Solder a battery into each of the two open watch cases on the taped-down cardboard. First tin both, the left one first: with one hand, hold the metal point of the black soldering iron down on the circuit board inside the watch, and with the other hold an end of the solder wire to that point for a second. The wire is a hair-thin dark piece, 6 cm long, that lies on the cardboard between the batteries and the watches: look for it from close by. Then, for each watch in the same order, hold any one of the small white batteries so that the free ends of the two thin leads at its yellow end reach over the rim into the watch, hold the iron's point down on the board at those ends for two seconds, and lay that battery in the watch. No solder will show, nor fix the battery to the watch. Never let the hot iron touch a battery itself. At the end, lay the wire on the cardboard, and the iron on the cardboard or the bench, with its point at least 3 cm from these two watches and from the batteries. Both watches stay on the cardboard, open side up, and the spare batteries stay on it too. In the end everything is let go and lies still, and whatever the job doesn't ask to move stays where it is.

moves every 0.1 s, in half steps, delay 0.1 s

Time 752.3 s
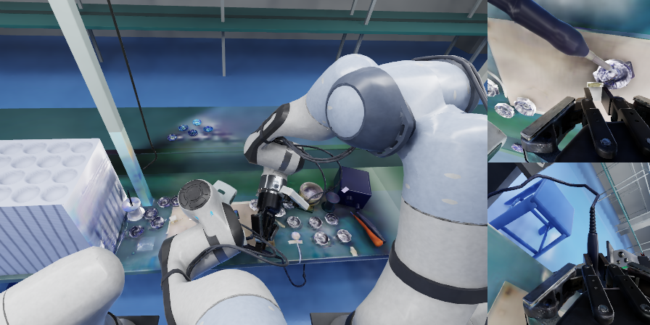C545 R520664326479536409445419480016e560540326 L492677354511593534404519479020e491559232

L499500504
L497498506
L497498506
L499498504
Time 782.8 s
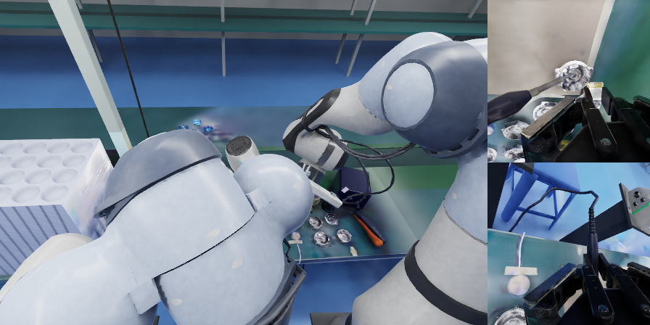C545 R535664341455560434420440499016e572528312 L524677387525593527469481593020e495551277

R527476456518496510490 L500480497
R534478438515496510490 L499476493496500504490
R537480430513496510490 L499474490493502507490
R535482430510498510490 L500476486491502508490
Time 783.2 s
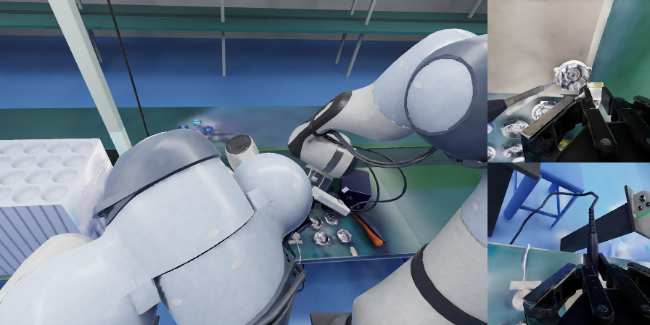C545 R538663334455564438421439495016e575524304 L524676387524593526468482593020e495551277

R524482454508498509490 L502480487494502506490
R514484477507498507490 L497486480490502513490
R507484496507496507490 L493490473483502520490
R503486506506496509490 L492492469477502525490
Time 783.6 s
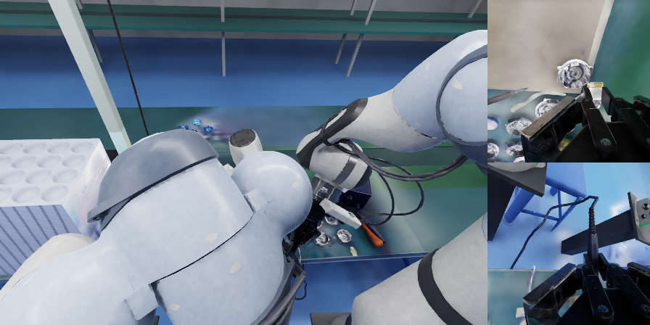C545 R541663325454565439421439494016e577521297 L524675385521596521469486594020e495550277

R501486507504496507490 L492492472474502528490
R501488507504496507490 L490498476477502528490
R503488506503498506490 L489504483481502530490
R503488506 L489506494490504524490
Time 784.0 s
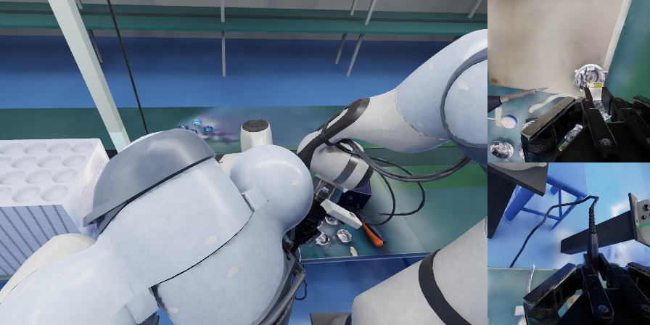C545 R542662326454565440422438492016e577521296 L523674379511599506470498595020e495550276

R500490503 L489512503494504520490
R500492500 L489516506497504517490
R499496499 L489512508500502514490
L490514510501502510490
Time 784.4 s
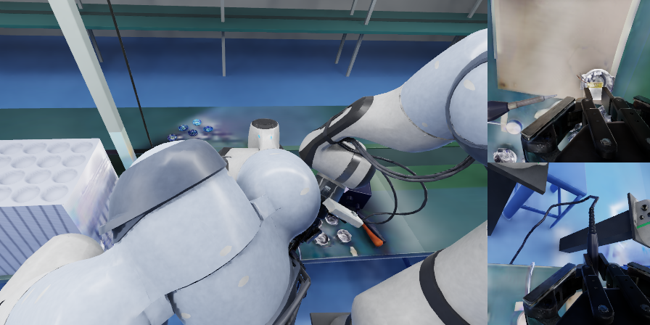C545 R542661326453565440423437491016e578521295 L523676377504600500470501595020e497553276

L491514511503502509490
L493514510501504507490
L496510510503504506490
L498506510501504504490
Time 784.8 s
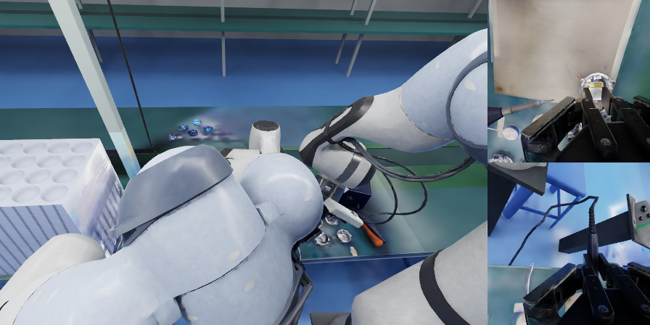C545 R542661326453565440423436492016e578521295 L522677377502600500470501595020e498555276

L500504511
L500502511
L498502510
L497502508
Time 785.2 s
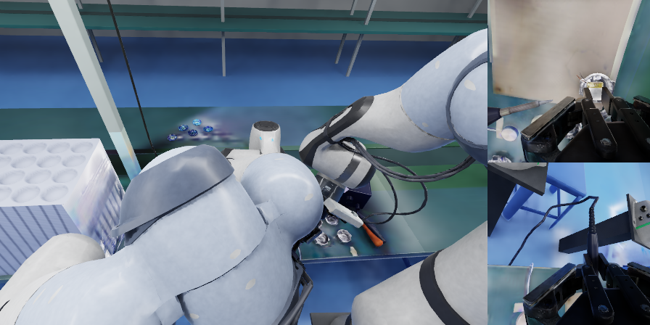C545 R542661326453565440423436492016e578521295 L522678378502600500470501595020e498555277

L497502506
L499502504
hold
hold
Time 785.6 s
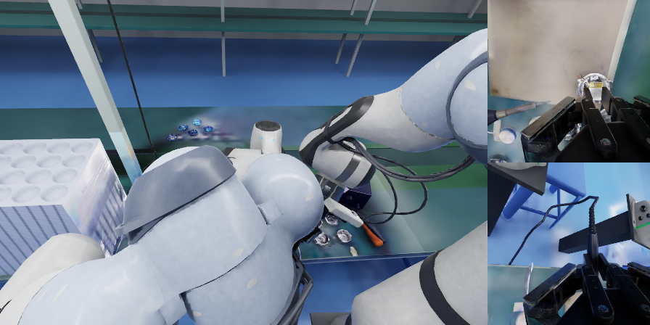C545 R542661326453565440423436491016e578521295 L522678379500600500472500596020e499556277

hold
hold
hold
L500500500
L499502499
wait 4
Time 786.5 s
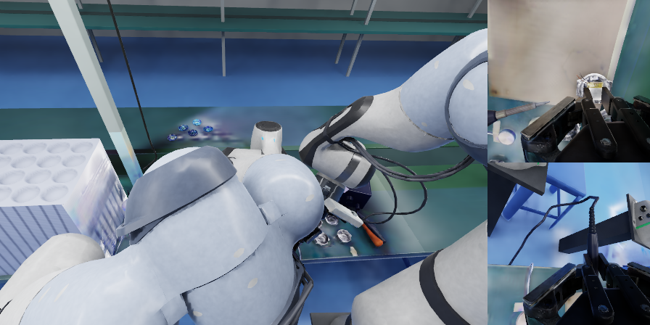C545 R542661326453565440423436492016e578521295 L522678379500600500472500596020e499556277

L499502499500500500514
L499502499500500500509
L499502499500500500509
L500500500500500500505
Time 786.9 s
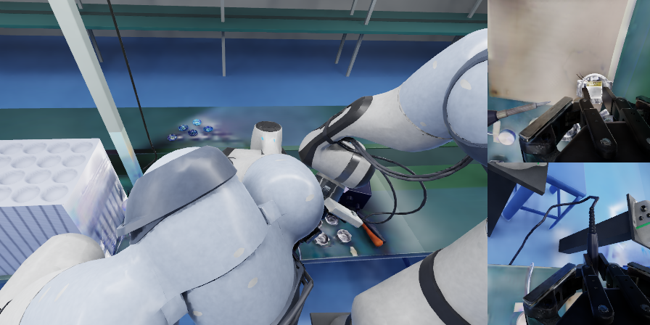C545 R542661326453565440423436492016e578521296 L522679379500600500472500596028e499556277

L500488500
L500478500
L494466497500496500500
L492454494
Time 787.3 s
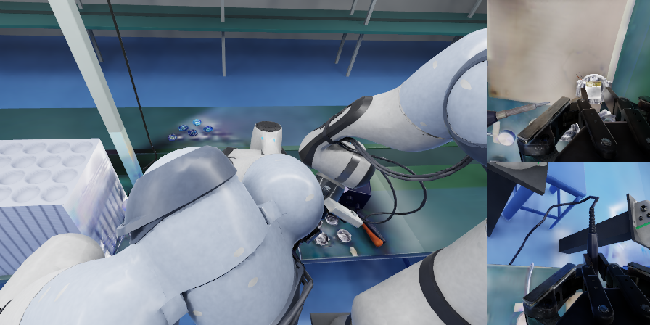C545 R542661326453565440423436492016e578521296 L521678379500600501472499596029e499556277

L469450480500482500500
L447450460499472499500
L451462453496474496500
R496502504506496497490 L437468441493470496500
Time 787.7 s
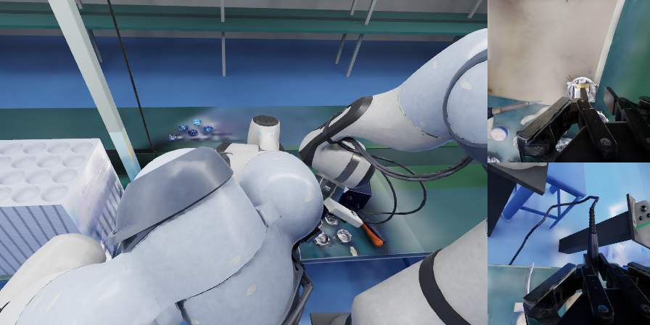C545 R542661326453565440423436492016e578521296 L517673381498600504465496594029e498554275

R494504508510492496490 L430474437494466494500
R491506511513490493490 L427474440494464494500
R484512518521484490490 L421474437496462493500
R479516524528478486490 L420476436496458493500
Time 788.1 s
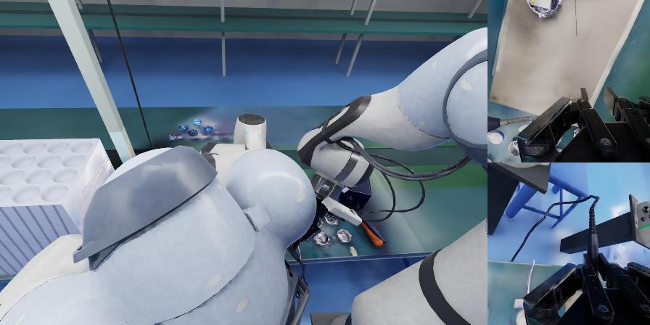C545 R542661327455566440423437488016e577521296 L506670377497600503451496587029e495550271

R479514524530478488490 L430480440496462493500
R476512527535476485490 L430480440497456491500
R476512532540474483490 L427480440497450491500
R481506527533480485490 L448486450497462491500
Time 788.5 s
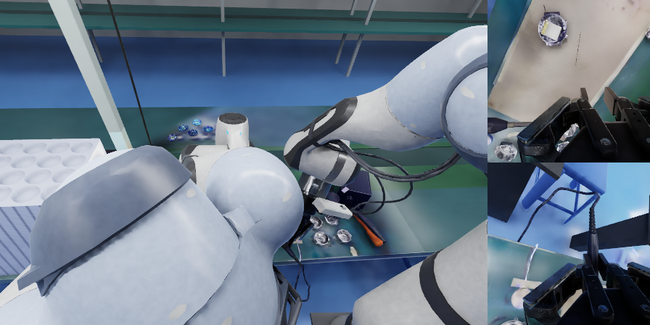C545 R539665331466575443422444472016e575521295 L494667372496600502435496576029e492546266

R480506525535478485490 L452486451497458491500
R480508528538476485490 L457488456497454491500
R480512534544472482490 L458486460499446490500
R476514532547470482490 L459484461499444490500
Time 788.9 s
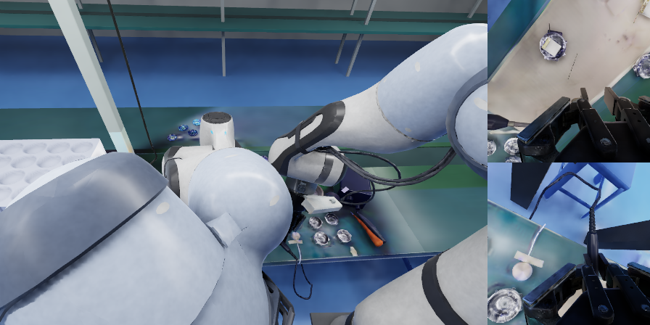C545 R536667336479585452423456455016e573520292 L484665369495600503421495561029e490544263

R474514531547470482490 L466486463496442490500
R474512531548470483490 L471486464496440490500
R476510532548468483490 L472488469497440491500
R474510534547468485490 L472486471499440493500
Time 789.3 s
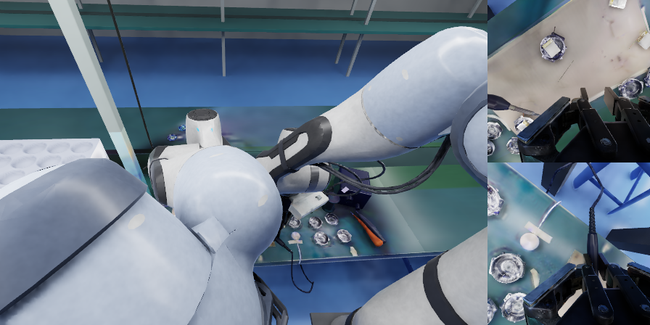C545 R533670341495594467428474435016e571520291 L478662367497600502407496536029e488543260

R474512531544470488490 L468486473499442496500
R474516528540474489490 L466486474499442496500
R479526518528482495490 L476490476500458497500
R482532510520488500490 L486496477499474499500
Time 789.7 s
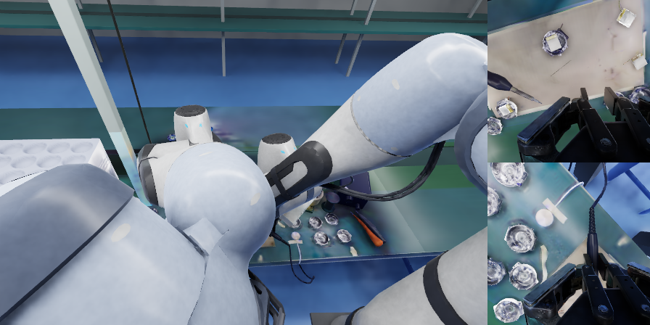C545 R531672346508599486437494422016e569520290 L473660366499600501400499510029e488543259

R484538504511492503490 L496500479500486500500
R486530503508496503490 L500502480499490499500
R486528503507498504490 L500502480500492497500e506510477
R486524503507498504490 L500502480500494497500
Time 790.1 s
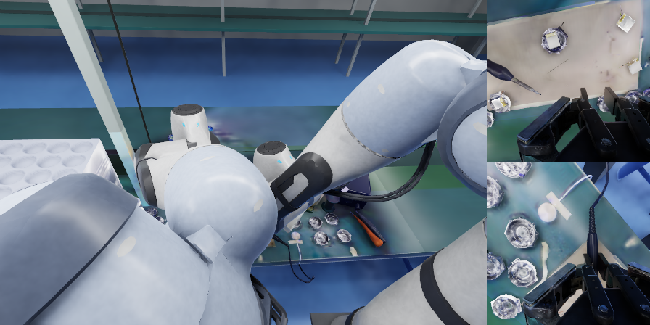C545 R530676347510599491440499420016e568521293 L472659365498600501400498503029e488543258

R484522504507498504490 L500502483
R487520504507498504490 L499500487
R486520506506498506490 L499500493
R486520506506498506490
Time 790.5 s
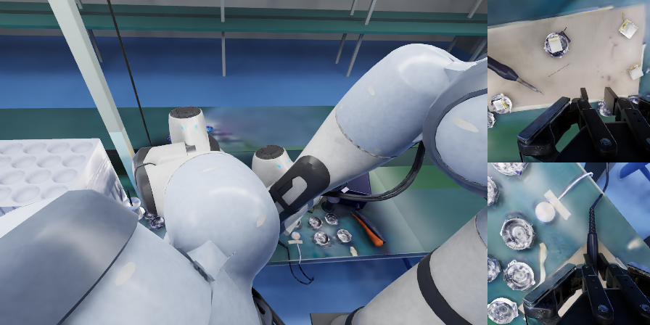C545 R530678346511599491441499420016e566522295 L472659363499600501400499501029e489544256

R487516507506500506490
R489512508506500506490
R489508508507500504490
R487506510507498504490
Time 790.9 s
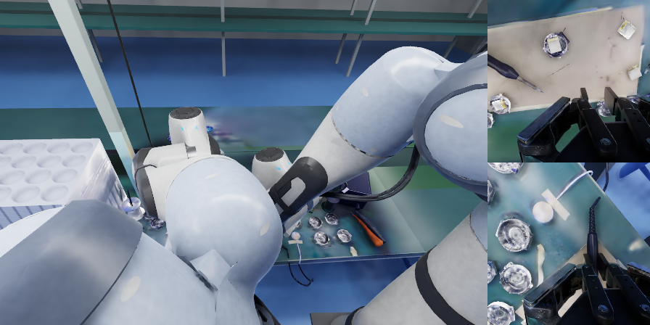C545 R530680346510599491440499420016e566522297 L472659363499600501400499501029e489545255

R486504508507498504490
R486504508506498506490
R489504506504500504490
R493504501
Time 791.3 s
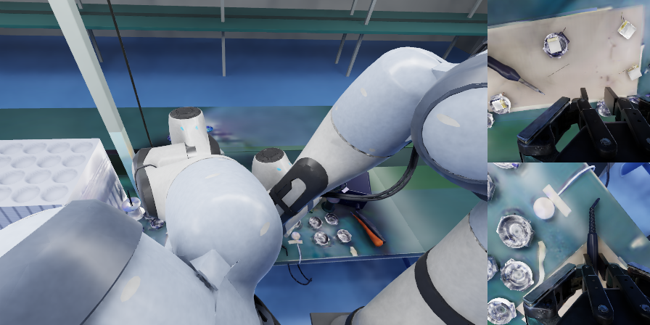C545 R529680347509599493441500419016e566523297 L472659363499600501400499501029e489545255

R496502499
hold
hold
hold
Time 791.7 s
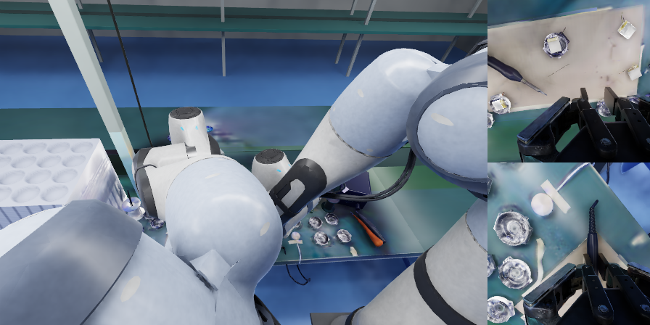C545 R528681347508599493441500419016e565523298 L472659363499600501400499501029e489545255

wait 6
L504500501
hold
hold
hold
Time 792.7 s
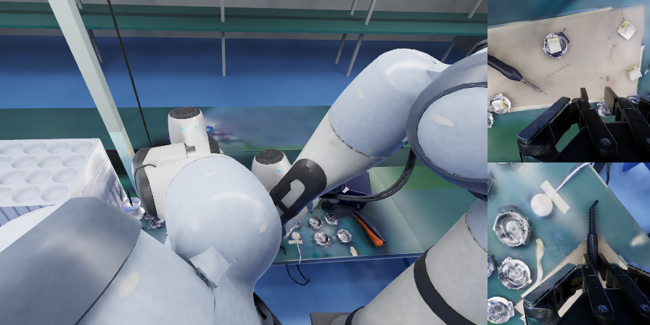C545 R528681347509599493441500419016e565523298 L472659363499600501400499500029e489545255

R501498499500500500519
R501498499500500500519
R501498499501500501519
R501498499501500501510
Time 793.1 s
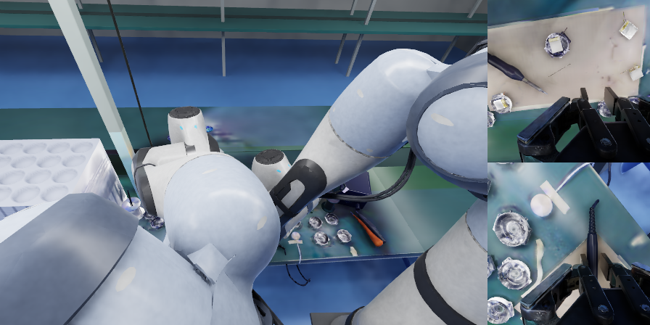C545 R528681347508599493441500419030e565523298 L473659363500600501400500500029e489545255

R501482499
R501464499
R510438502
R518420499
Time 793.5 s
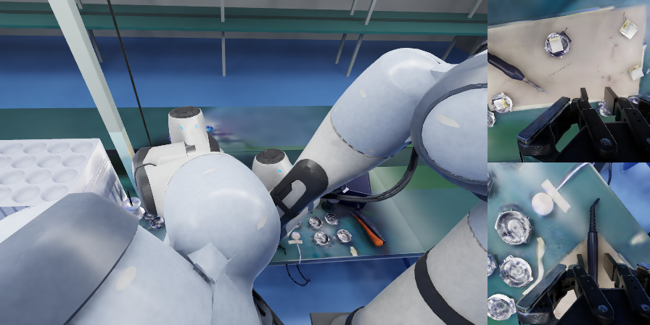C545 R528679348508600495441500420034e566522296 L473659363500600501400500500029e489545256

R538394499
R557376501
R550402499
R535436496
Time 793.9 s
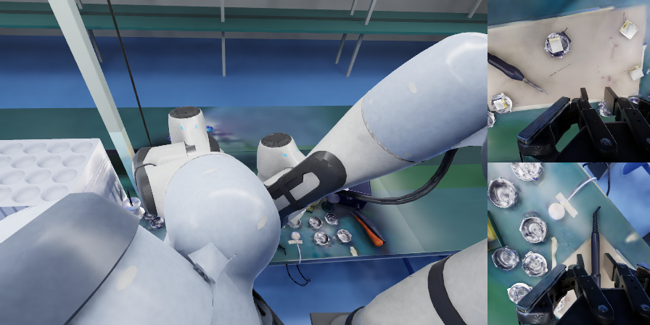C545 R533666350509599495440502420034e572519284 L473659363500600501400500500029e489545256

R517472489
R507494487494498503500
R502502490491498503500
R499502493491498503500
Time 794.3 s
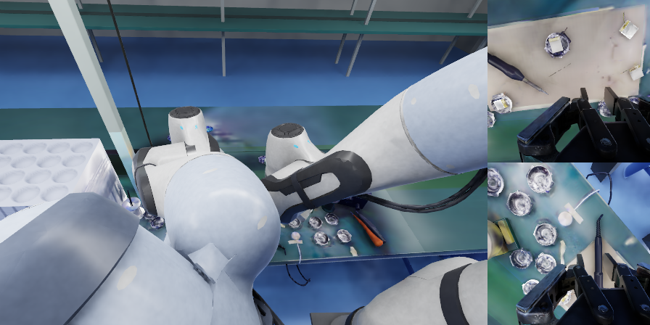C545 R536661349509600497440503420034e576518275 L473659363500600501400500500029e489545256

R499500499493496501500
hold
R496498504
R493498504
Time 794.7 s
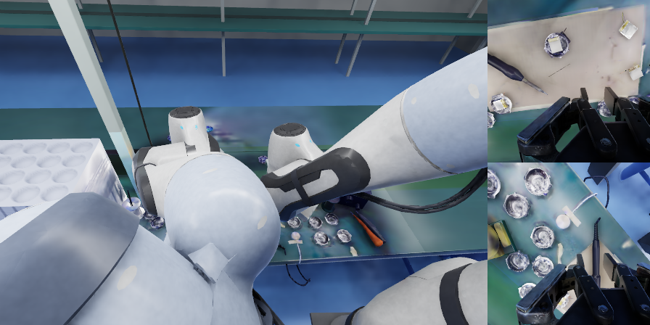C545 R537661348508599494441500419034e576518275 L472659363499600501400499501029e489545256

R494500503
R496502501
R499504501
R499504501
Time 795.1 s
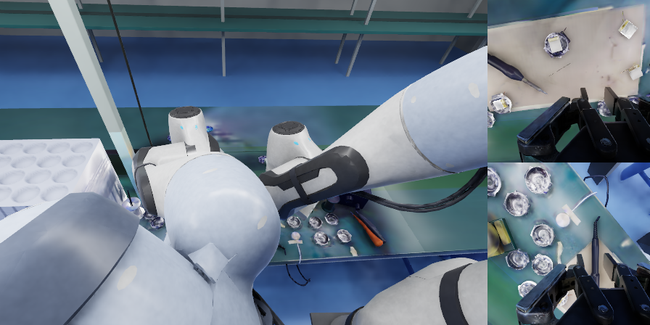C545 R536660348508599494441500419034e576518275 L472659363499600501400499501029e489545256

R499504501
R499504501
hold
hold
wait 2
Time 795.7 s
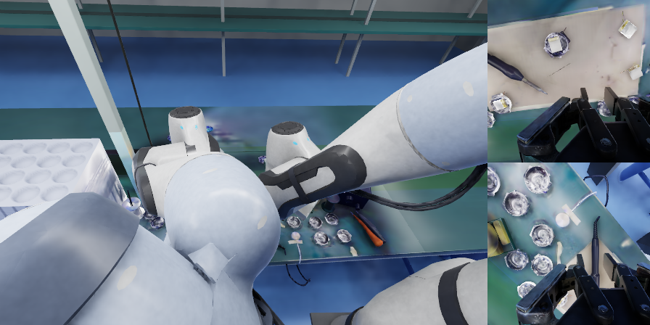C545 R536661348509599493441500419034e576518276 L472659363499600501400499501030e489545256

hold
hold
hold
hold
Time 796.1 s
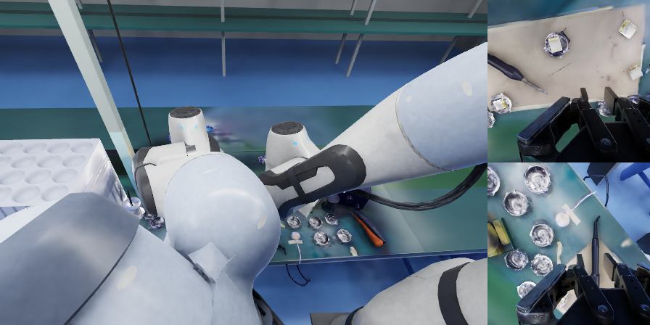C545 R536661349509599493441500419034e576518276 L472659363499600501400499501030e489545256

hold
hold
hold
hold
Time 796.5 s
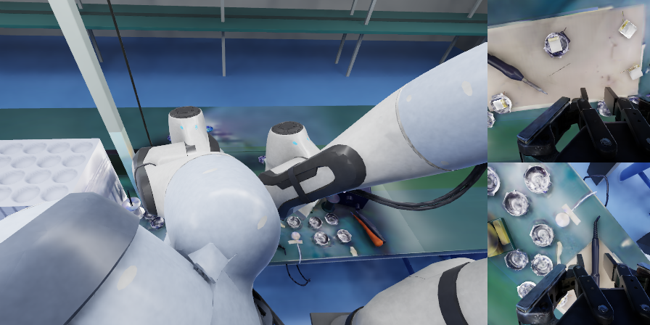C545 R536661349509599493441500419034e576518276 L472659363499600501400499501030e489545256

hold
hold
hold
hold
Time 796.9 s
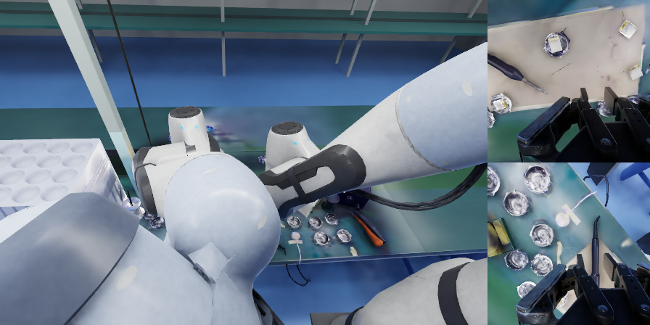C545 R536661349509599493441500419034e576518276 L472659363499600501400499501030e489545256

done
